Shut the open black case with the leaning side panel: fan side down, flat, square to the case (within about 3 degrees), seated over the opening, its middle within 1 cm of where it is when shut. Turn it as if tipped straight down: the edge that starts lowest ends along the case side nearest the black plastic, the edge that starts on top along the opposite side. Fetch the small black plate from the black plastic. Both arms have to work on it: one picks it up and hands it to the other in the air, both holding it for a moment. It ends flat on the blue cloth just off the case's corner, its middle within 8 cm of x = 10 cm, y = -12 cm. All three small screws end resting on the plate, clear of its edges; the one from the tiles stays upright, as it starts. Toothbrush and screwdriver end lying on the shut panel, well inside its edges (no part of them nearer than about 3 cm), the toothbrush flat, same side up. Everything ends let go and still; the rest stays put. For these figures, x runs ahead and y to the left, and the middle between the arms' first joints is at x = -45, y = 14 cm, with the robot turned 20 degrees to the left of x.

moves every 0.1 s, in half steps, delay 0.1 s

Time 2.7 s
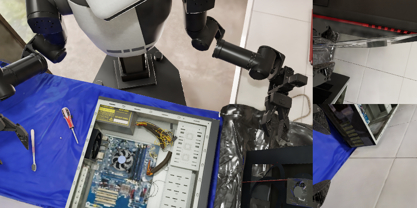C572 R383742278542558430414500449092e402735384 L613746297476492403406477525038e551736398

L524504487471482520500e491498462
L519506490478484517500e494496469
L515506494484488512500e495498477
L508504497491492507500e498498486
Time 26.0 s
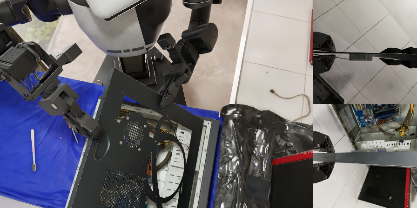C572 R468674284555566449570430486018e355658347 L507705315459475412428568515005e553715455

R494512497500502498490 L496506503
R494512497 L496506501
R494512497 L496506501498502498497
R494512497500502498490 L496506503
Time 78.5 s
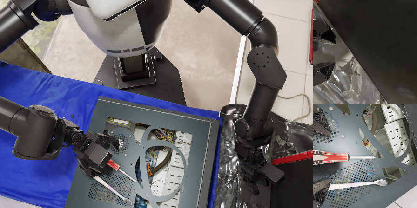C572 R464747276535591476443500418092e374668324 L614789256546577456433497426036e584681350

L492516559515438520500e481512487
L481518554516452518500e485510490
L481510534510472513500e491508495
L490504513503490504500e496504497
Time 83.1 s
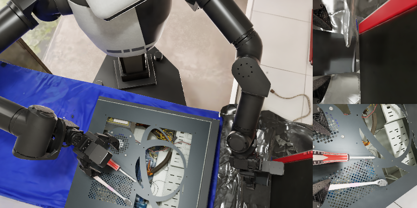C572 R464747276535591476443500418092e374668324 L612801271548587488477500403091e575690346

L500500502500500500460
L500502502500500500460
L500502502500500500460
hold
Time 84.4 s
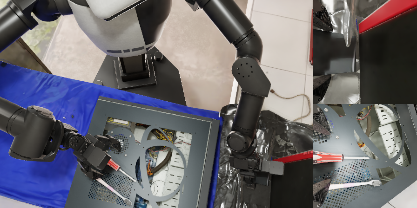C572 R468744273544586476445505417092e373667325 L612801271549587488477499403089e575690346

R523464467495494479500e489492509
R525456467495488479500e491492509
R521448466493486477500e489492511
R518442470491482477500e486492512
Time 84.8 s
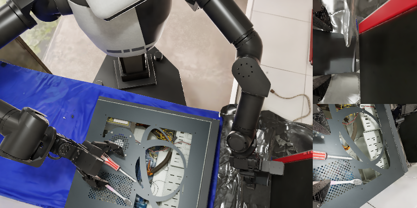C572 R474735267560577478454511412092e371666327 L612801271549587488477499403089e575690346

R511442479491478479500e486490512
R508442489490474483500e486490512
R498444498488472484500e486492514
R493446507488470486500e484492516
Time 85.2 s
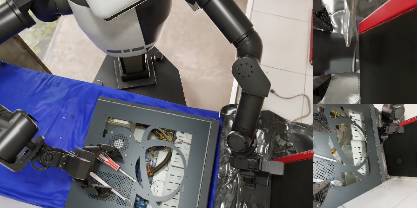C572 R476723265575565487475509404092e368664330 L612801271549587488477499403089e575690346

R481458518489468492500e486492514
R474464525490464497500e488492513
R466470530492464501500e488492513
R460478531492466503500e488494513
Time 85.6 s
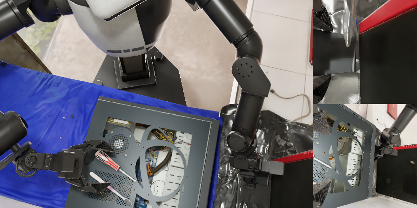C572 R472716271578562501498504400092e365663333 L612801271549587488477499403089e575690346

R455486534493468505500e488494513
R451494534495472507500e490494513
R452496530495474509500e490496511
R456498524497478510500e493496507
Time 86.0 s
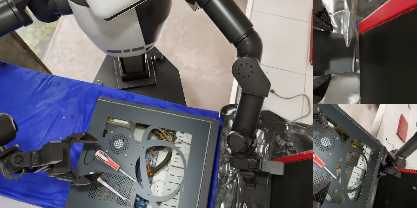C572 R461714280572567519525500403092e363662335 L612801271549587488477499403089e575690346

R463498519497482508500e495496505
R470500512497486506500e495498505
R483500506497492504500e497500504
R494500501e500500502
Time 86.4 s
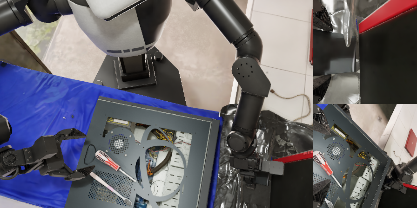C572 R456714283566571525535500406092e362661336 L612801271549587488477499403089e575690346

hold
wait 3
L498496498502502502490e502498500
L493488489501508504490e512488502
L485472480501516508490e524474505
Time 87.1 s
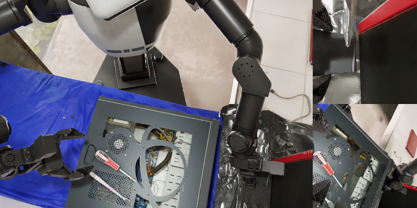C572 R455713283566571524535500406092e362661337 L612801271548587488475500403089e576689347

L472452466498524514490e539458511
L469428458496530516490e550446519
L465408457494538515490e555436527
L455392462492544515490e560432536
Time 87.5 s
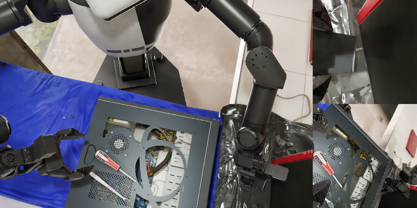C572 R455713283566571525535500406092e362661337 L604790266533592479452497412089e585680351

L451376473492546515490e560430546
L448362485490550513490e559432556
L450352497489552509490e556436566
L452350514488552502490e551442573
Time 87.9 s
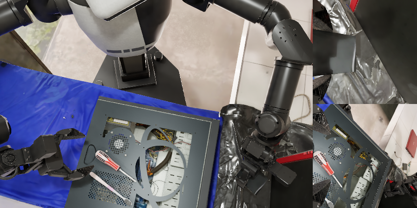C572 R455713283566571525535500406092e362661337 L593766266514593467423489437089e596668362

L460354525486552498490e544450577
L469364536487550494490e538460578
L482376542485544488490e530470577
L488390545488538486490e525478572
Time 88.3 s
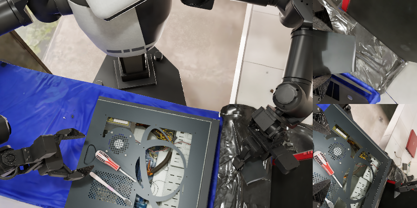C572 R455713283566571525535500406092e362661337 L587744274505591458407490466089e604660375

L494408544490532487490e518484563
L503424535490526487490e513490554
L506444527491518489490e509496541
L505462511493510491490e505498525
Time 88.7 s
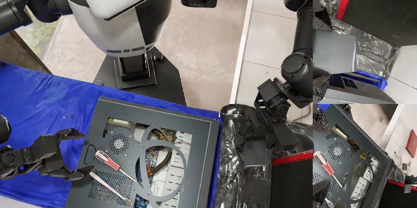C572 R455713283566571525535500406092e362661337 L586729284504588453401498488089e607658387

L502478498495502495490e503498510
L503486494
L503490494
L503490494
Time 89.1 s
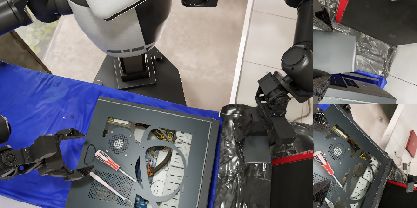C572 R455713283566571525535500406092e362661337 L586727286505587451400500491089e608657390

L503490494
L503490494
L503494494
L503496496
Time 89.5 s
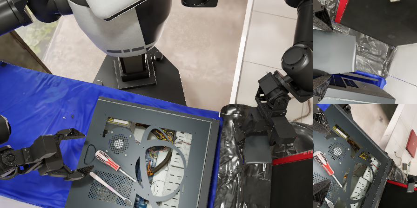C572 R455713283566571525535500406092e362661337 L586726285505587451400500490089e608657390

L500496498
hold
hold
hold
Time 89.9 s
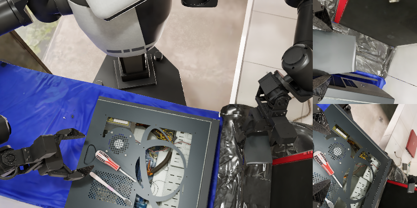C572 R455713283566571525535500406092e362661337 L586726285505587451400500490089e608657388

L487498492500506500490e499498492
L447490471496520499490e492490469
L394484448494536499490e484480439
L339480438494552497490e469472411
L294480442492566497490e456468393
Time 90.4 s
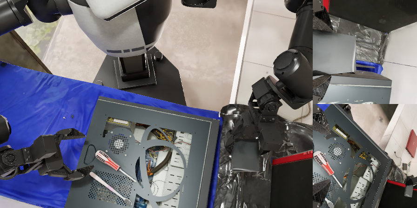C572 R455713283566571525535500406092e362661337 L566722275493585447401501514089e604654378

L261488462494576497490e441466385
L243496494498582498490e423468381
L240502528503584496490e410472387
L258510561505580495490e403478398
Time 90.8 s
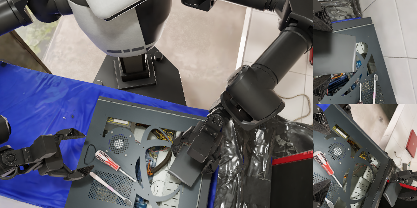C572 R455713283566571525535500406092e362661337 L515720272465584458425502566089e590647357

L288514579507572495490e404484415
L329516584509560495490e412488434
L375514574507546495490e430492452
L429510545503528496490e457498474
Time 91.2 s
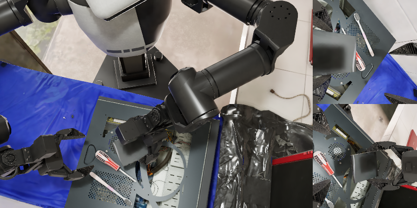C572 R455713283566571525535500406092e362661337 L479723288454586480461500592089e574644342

L473506519502510498490e485500490
L497504506
hold
hold
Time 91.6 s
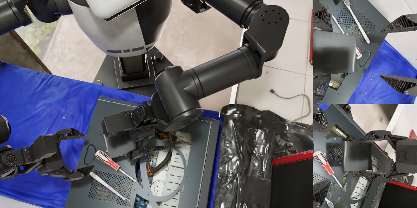C572 R455713283566571525535500406092e363662336 L475723290454587483465500594089e570644340

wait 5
R533516510e507502491
R588546534500502500500e522510475
R600554550e524512471
R552530537e514508484
R509506507
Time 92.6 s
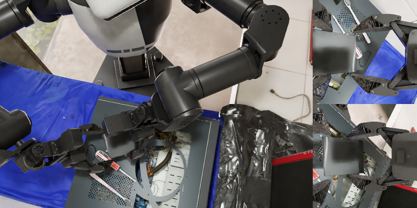C572 R470721289566571524535500406092e365663333 L475723290454587483465500594089e570644340

hold
hold
hold
R500500498500502500460
R500500498500502500460
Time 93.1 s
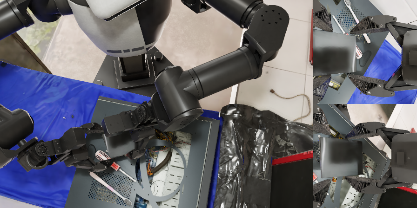C572 R470721289566571524534500406087e365663332 L475723290454587483465500594089e570644340

R500500500500500500460
R500500500500500500460
R500500500500500500460
R500500500500500500460
